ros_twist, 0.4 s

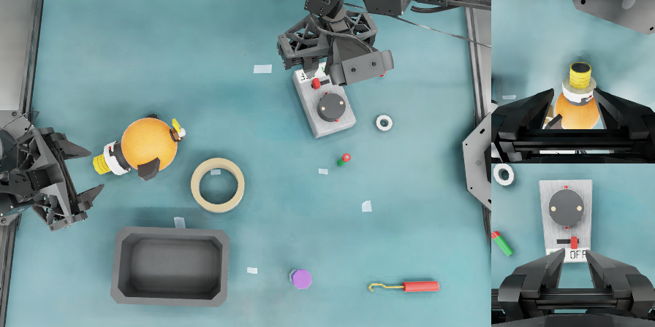R 158 -107 86, -23 -5 -97, -30 95 2, 27. L -18 285 73, 29 -36 -89, 92 37 15, 52. Camera -151 35 781, 20 -2 -98, 0 -100 2

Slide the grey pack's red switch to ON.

right_twist: {linear: {x: 0.000, y: 0.001, z: -0.030}, angular: {x: 0.00, y: 0.00, z: 0.00}}
right_gripper: {position: 0.026}
left_twist: {linear: {x: 0.000, y: -0.002, z: 0.001}, angular: {x: 0.00, y: 0.00, z: -0.01}}
left_gripper: {position: 0.052}
